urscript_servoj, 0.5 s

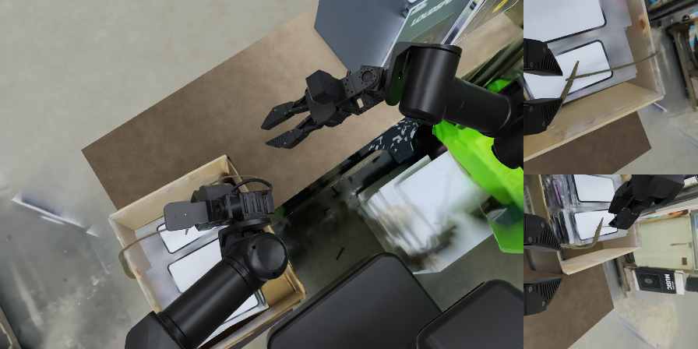R joints -60 -40 43 -106 -47 63 37, 544 -18 392, 26 72 -65, 94 -34 0, 33. L joints 71 141 63 -122 166 -60 82, 505 204 327, 29 28 -91, 88 -45 15, 28. Camera 287 183 1262, 21 -15 -97, -57 -82 0
servoj([-1.0406, -0.6992, 0.7421, -1.8527, -0.8143, 1.1005, 0.6437]) # right
rq_move(178) # right
servoj([1.2439, 2.4620, 1.1018, -2.1226, 2.8968, -1.0523, 1.4246]) # left
rq_move(189) # left

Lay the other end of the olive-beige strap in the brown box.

rq_move(175) # right
servoj([0.7906, 1.9068, 0.8062, -2.5252, 2.6460, -0.4102, 1.4184]) # left
rq_move(190) # left
